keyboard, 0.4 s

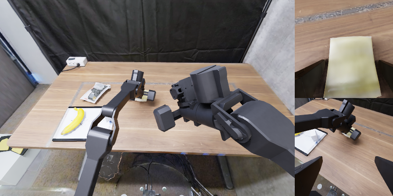R 79 349 293, -38 62 69, 88 0 48, 86. L -39 609 596, 17 77 62, 96 0 -27, 85. Camera 629, -1 73 68, 100 1 0

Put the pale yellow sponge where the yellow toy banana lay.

L> a5 r41 s18
